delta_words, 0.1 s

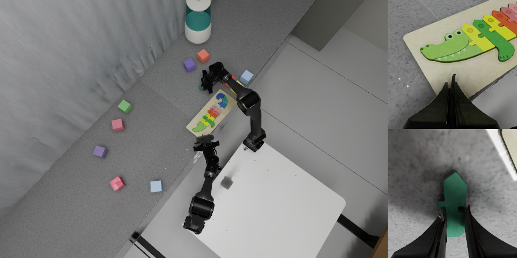R 65 1348 649, -18 98 3, 27 8 -96, 20. L 52 1348 327, -23 63 74, 97 5 25, 0. Camera 1365, 0 96 27, 100 0 0

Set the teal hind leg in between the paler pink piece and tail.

R right 3 up 16 near 1 tipaway 4 ccw 8 tipleft 1 close 6 L left 1 down 2 near 1 tipnear 1
